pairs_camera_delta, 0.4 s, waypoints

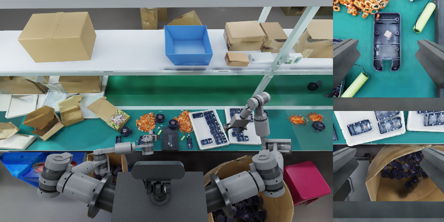R 449 140 1266, -1 52 85, 100 2 0, 74. L -119 213 1528, 1 9 100, 100 0 -1, 71. Camera 1439, -1 -54 -84

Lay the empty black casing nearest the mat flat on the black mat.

R: position x=+2 y=-1 z=+0 | L: position x=-1 y=+9 z=+13 grip=-11
